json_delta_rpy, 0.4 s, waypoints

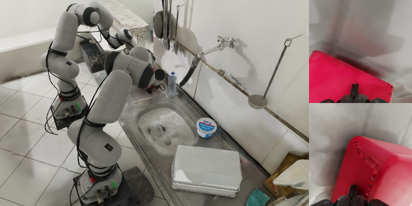R 556 207 67, 20 65 -73, -25 76 60, 0. L 582 392 69, 9 -70 -71, 90 36 -24, 0. Camera -22 -827 1052, 35 61 -71, 86 -51 -1

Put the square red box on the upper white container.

{"right": {"position": {"x": -71.9, "y": -61.4, "z": 75.0}, "rotation": {"roll": 0.3, "pitch": 0.2, "yaw": -0.1}}, "left": {"position": {"x": -72.7, "y": -123.0, "z": 62.2}, "rotation": {"roll": -5.5, "pitch": 2.4, "yaw": 2.2}}}
